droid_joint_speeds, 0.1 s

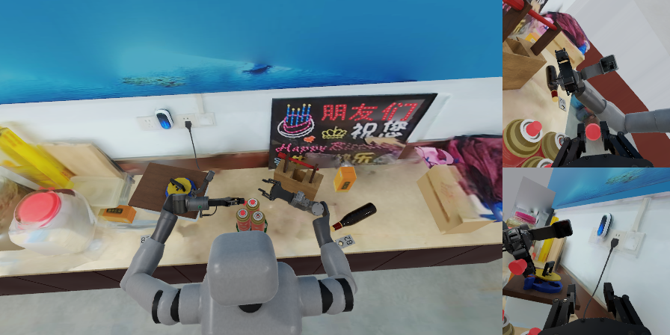R joints 12 24 -13 -81 33 -32 58, 457 -74 282, 31 88 37, 81 -45 37, 36. L joints -28 42 30 -96 -86 54 -41, 390 19 280, 2 -100 -3, -61 -3 79, 20. Camera -85 -13 1249, 55 -1 -83, -5 -100 -2

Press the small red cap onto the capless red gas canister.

[0.00, 0.00, 0.00, 0.00, 0.00, 0.00, 0.00, 0.51, -0.82, 0.00, 0.54, -0.04, 1.00, 0.06, -0.52, 1.00]
